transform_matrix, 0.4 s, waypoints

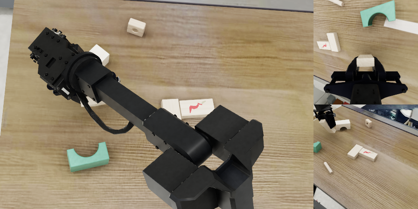R 305 185 58, 4 -38 -92, 1 92 -38, 27. Camera -8 212 738, 39 -16 -90, -6 -99 15
matrix: -0.999 0.011 0.043 0.305 -0.007 0.924 -0.383 0.185 -0.044 -0.383 -0.923 0.058; gripper: 0.027

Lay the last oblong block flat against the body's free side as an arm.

matrix: -0.953 0.269 0.143 0.302 0.168 0.855 -0.492 0.172 -0.254 -0.444 -0.859 0.057; gripper: 0.016
